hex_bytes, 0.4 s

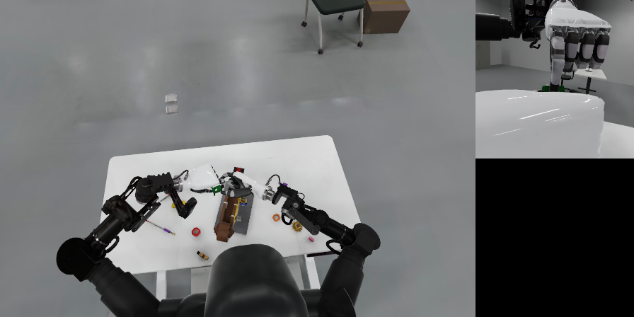R -79 880 386, -94 -11 -34, -32 -11 94, 32, tips -58 132 185, -66 181 196, -55 135 143, -77 133 138, -98 136 136. L -94 878 377, 24 97 0, 93 -23 29, 33, tips 25 133 192, 32 183 203, 30 137 150, 52 135 148, 72 138 148. Camera 1229, -2 87 50, 100 2 0

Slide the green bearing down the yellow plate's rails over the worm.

80A7F88037F58027F5FFF80A8177F681A79E7EF800800800800800800800800800800800800800800800FFF800800800800800800800800800800800800800800800
